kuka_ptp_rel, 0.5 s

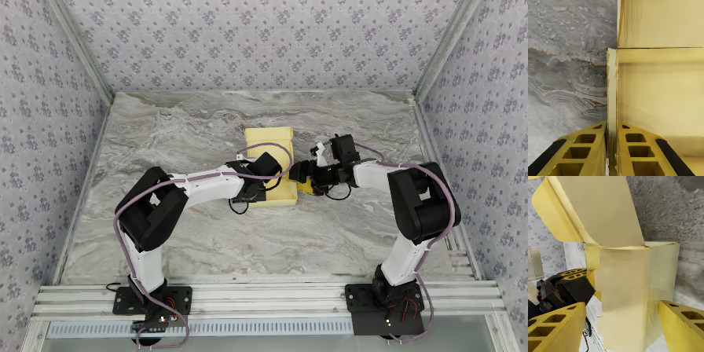R joints 16 101 49 -6 -48 35, 322 -83 65, 14 81 -57, 0 -57 -82, 63. L joints -49 107 68 -34 -19 -46, 305 58 33, 41 4 -91, 5 -100 -2, 6. Camera -186 15 942, 52 -1 -86, -1 -100 0

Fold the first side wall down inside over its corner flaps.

R: PTP_REL {A1 0.47, A2 -0.67, A3 -2.27, A4 2.83, A5 2.42, A6 0.64}
R: GRIP(46.3)
L: PTP_REL {A1 0.00, A2 0.00, A3 0.00, A4 -0.07, A5 -0.05, A6 0.01}
L: GRIP(0.0)
